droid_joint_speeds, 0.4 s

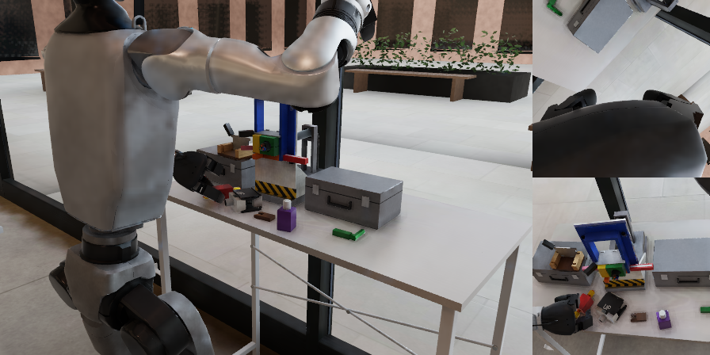R joints -36 -82 -4 -6 -22 -16 16, 344 -220 396, 60 9 -80, 54 69 48, 52, tips -27 55 130, -29 117 127, -56 47 56. L joints -41 39 -84 46 90 15 65, 314 131 16, 72 -9 -69, -26 -95 -14, 43, tips 13 51 126, 11 102 132, 44 34 51. Camera -389 -638 381, 72 62 -30, 65 -76 0

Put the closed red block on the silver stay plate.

[0.00, 0.00, 0.00, 0.00, 0.00, 0.00, 0.00, 0.39, 0.000, 0.000, 0.000, 0.000, 0.000, 0.000, 0.000, 0.000, 0.000, -0.01, -0.01, 0.00, 0.02, 0.00, -0.01, 0.03, 1.00, -0.002, 0.009, -0.001, -0.002, -0.008, -0.001, 0.000, 0.000, 0.000]
